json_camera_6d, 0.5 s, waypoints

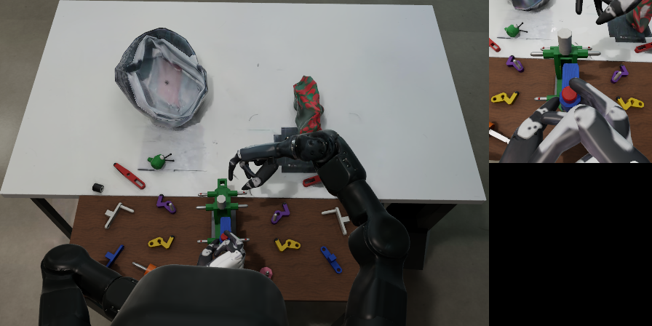R -16 48 1022, -66 74 -12, -73 -60 33, 32, tips -75 87 152, -81 139 161, -83 101 130, -110 121 131, -96 103 84. L -42 169 966, -2 -29 96, 100 -2 1, 22, tips 65 98 154, 69 143 159, 74 111 130, 101 133 132, 88 112 84. Camera 1102, 1 -49 -87
{"right": {"position": [-0.016, 0.048, 1.022], "rotation": [-0.173, -0.302, -0.937, -0.731, -0.599, 0.328], "gripper": 0.032, "thumb": [-0.075, 0.087, 0.152], "index": [-0.081, 0.139, 0.161], "middle": [-0.083, 0.101, 0.130], "ring": [-0.110, 0.121, 0.131], "little": [-0.096, 0.103, 0.084]}, "left": {"position": [-0.042, 0.169, 0.966], "rotation": [-0.017, -0.958, -0.287, 1.000, -0.021, 0.011], "gripper": 0.022, "thumb": [0.065, 0.098, 0.154], "index": [0.069, 0.143, 0.159], "middle": [0.074, 0.111, 0.130], "ring": [0.101, 0.133, 0.132], "little": [0.088, 0.112, 0.084]}}

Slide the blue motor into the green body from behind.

{"right": {"position": [-0.016, 0.048, 1.022], "rotation": [-0.173, -0.302, -0.937, -0.731, -0.599, 0.328], "gripper": 0.039, "thumb": [-0.075, 0.088, 0.152], "index": [-0.081, 0.138, 0.161], "middle": [-0.083, 0.101, 0.130], "ring": [-0.110, 0.121, 0.131], "little": [-0.096, 0.103, 0.084]}, "left": {"position": [-0.048, 0.183, 0.991], "rotation": [-0.040, -0.961, -0.274, 0.998, -0.051, 0.033], "gripper": 0.000, "thumb": [0.065, 0.098, 0.154], "index": [0.069, 0.143, 0.159], "middle": [0.074, 0.111, 0.130], "ring": [0.101, 0.133, 0.132], "little": [0.088, 0.112, 0.084]}}
